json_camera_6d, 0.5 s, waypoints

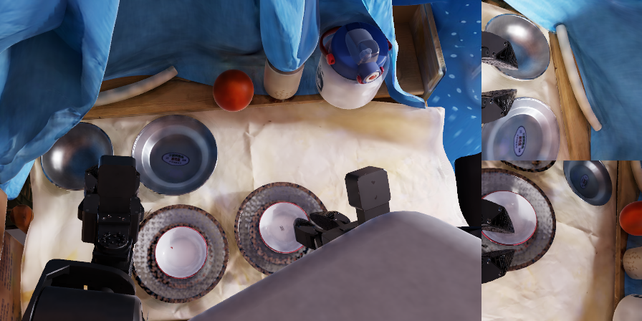R 111 100 862, -36 -17 92, 91 -27 31, 22. L -214 14 863, -19 -51 84, 96 7 26, 27. Camera 887, 0 -34 -94
{"right": {"position": [0.111, 0.100, 0.862], "rotation": [-0.190, -0.948, -0.254, 0.913, -0.266, 0.309], "gripper": 0.022}, "left": {"position": [-0.214, 0.014, 0.863], "rotation": [0.190, -0.856, -0.481, 0.963, 0.066, 0.262], "gripper": 0.027}}

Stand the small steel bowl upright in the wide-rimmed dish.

{"right": {"position": [0.138, 0.071, 0.798], "rotation": [-0.189, -0.948, -0.258, 0.913, -0.266, 0.309], "gripper": 0.022}, "left": {"position": [-0.222, -0.009, 0.895], "rotation": [0.189, -0.856, -0.481, 0.963, 0.066, 0.261], "gripper": 0.028}}
